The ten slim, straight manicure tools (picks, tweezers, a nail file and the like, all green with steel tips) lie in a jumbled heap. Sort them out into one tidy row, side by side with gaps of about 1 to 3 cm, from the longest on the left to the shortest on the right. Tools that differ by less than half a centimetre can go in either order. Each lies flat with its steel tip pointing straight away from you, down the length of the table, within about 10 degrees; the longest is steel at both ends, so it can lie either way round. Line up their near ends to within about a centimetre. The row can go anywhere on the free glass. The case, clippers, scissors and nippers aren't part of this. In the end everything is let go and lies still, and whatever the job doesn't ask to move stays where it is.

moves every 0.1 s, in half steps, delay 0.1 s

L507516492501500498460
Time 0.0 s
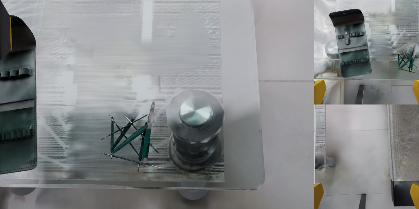C563 R592598322502588548600501495094 L437601323502589545600498500094

L513532483503500497460
L547574488485500499460
L574604496468500501462
L601608504459498502474
L612598503457496501491
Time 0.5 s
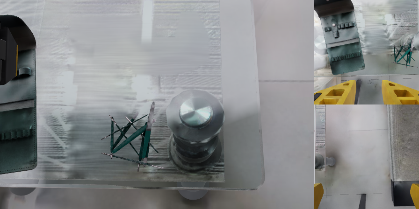C563 R592598322502588548600501495094 L449617322502595531600499495020

L618586497461494496500
L621580496463492495500
L617586497470492495500
L613596495474492495500
L579594493482492496500
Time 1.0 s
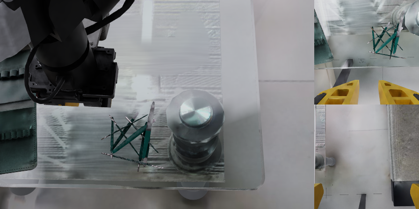C563 R592598322502588548600501495094 L472640321500600503600501494020

L547590488488492498500
L518566485494494500500
L505546487495496502500
L503528493
L503522497
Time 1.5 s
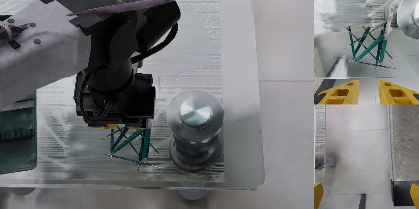C563 R592598322502588548600501495094 L478652320501600500600499497020

L503520497
L501518496
L501514496
L501512496
L503510497
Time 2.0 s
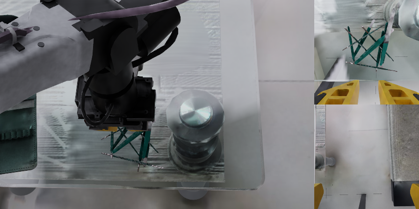C563 R592598322502588548600501495094 L478654320501600500600499497020

L503510497
L503508497
L503508497
L503508497
L503508497
L503508497
L503506499
L501504498
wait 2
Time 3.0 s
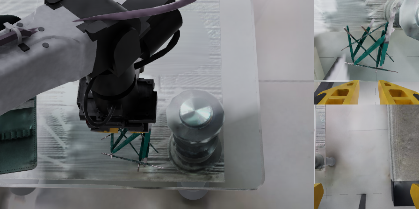C563 R592598322502588548600501495094 L478655319500600499600500498019

hold
L511514493500508500494
L523524489500518500494
L530532483497524501500
L530536481497526501500
L518532487497520501500
L507526494500512500500
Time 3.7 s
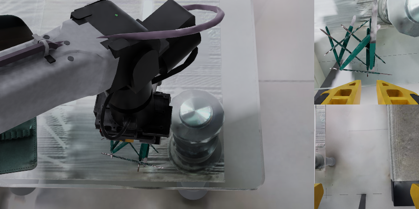C563 R592598322502588548600501495094 L484661317501600499599499487015

L498520499500506500500
L498516499
L498512499
L497510501
L498506499
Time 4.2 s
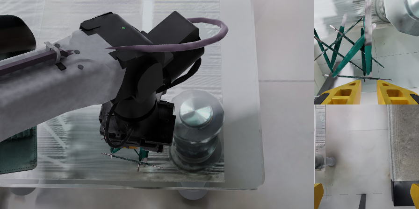C563 R592598322502588548600501495094 L484664316501600499599499486015

hold
hold
hold
hold
L499510502
L499518502
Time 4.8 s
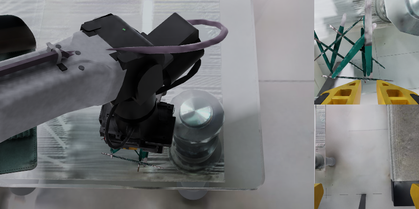C563 R592598322502588548600501495094 L484665317501600499599499485015

L497524501
L496526500499502502500
L496522500
L496518500
L496512500
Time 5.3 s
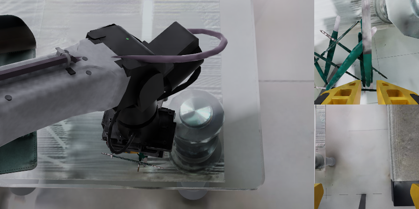C563 R592598322502588548600501495094 L484670316501600499599499483015

L497510501
L497506503
L497504503
hold
hold
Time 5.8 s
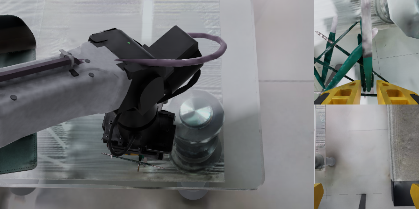C563 R592598322502588548600501495094 L484671316501600499599499483015

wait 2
L497500501499500502495
L497500501499500502495
L499498502500500500495
L499496502500500500495
L499496502500500500495
L500496500500500500495
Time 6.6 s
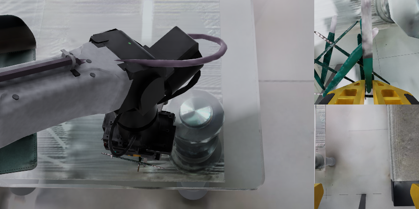C563 R592598322502588548600501495094 L484671316500600498598499483006

L502496501500500500495
L502496501
L499496502
L499496502500500500507
L499496502
L502496501
L502496501
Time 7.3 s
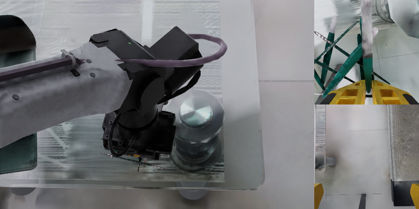C563 R592598322502588548600501495094 L484671316500600498598499482005

L502496501
hold
L507448509507500494500
L516400519513500488500
L487382551516494487500
L458378585519488484500
L417428601509484493500
L400476601502484501500
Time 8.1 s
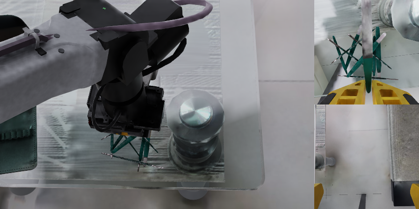C563 R592598322502588548600501495094 L476658325502600500599498490005

L400496597502490501500
L400504595502492501500
L403510600504494500500
L408514604509496499500
L427540571503500499500
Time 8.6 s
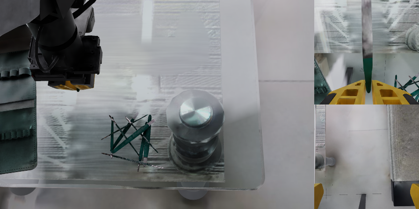C563 R592598322502588548600501495094 L454661344501600499600499501005

L445558537499502502500
L473548515
L487536501
L492524499
L491518501
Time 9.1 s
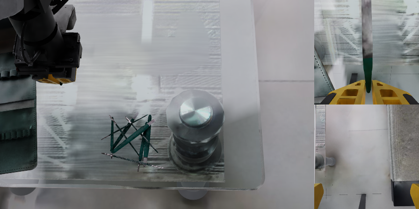C563 R592598322502588548600501495094 L448670349501600499600499500005

L501516496499502502500
L510514495499506502500
L508510495
L506508496
L503506497
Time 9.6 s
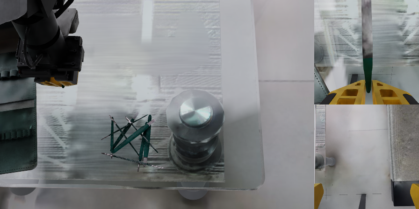C563 R592598322502588548600501495094 L449671348501600498600499499005

L501504498
L501504498
L501504498
L501504498
L501504498
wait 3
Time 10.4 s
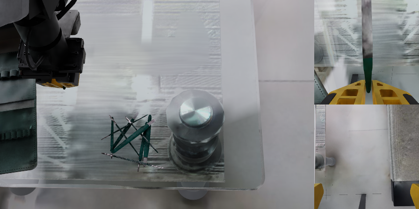C563 R592598322502588548600501495094 L449672348501600498600499498005

hold
hold
L503450510508500496514
L506400519515500495514
L533388493513522494509
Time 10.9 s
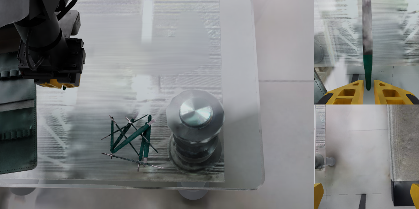C563 R592598322502588548600501495094 L448671346500600495600500498017

L560382471515544493500
L591408440513574494500
L606436422508592495500
L605464413505598498500
L603476413505598498500
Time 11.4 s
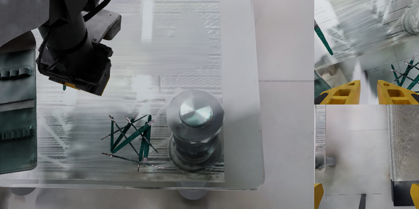C563 R592598322502588548600501495094 L467658335501600500588499453017

L586488430506574496500
L570494445506552496500
L536508471503526497500
L513518488498510499500
L499520497
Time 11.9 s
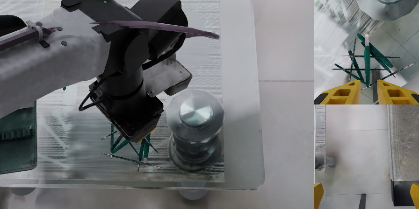C563 R592598322502588548600501495094 L480661323500600499566499425017

L497522501
L496518499
L496510499
L497504501
hold
